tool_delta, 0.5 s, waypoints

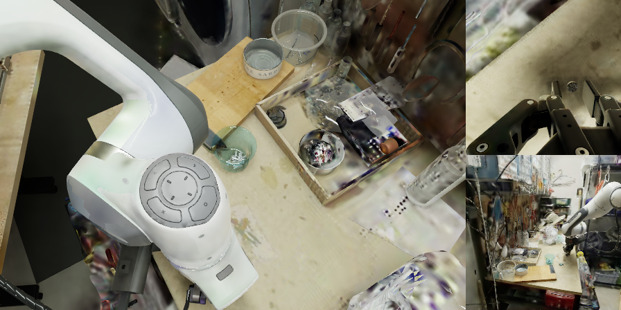R -35 660 123, 2 100 0, 13 0 99, 30. Camera 673, 1 89 45, 100 -1 0

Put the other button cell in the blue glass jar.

R504503489499500500470
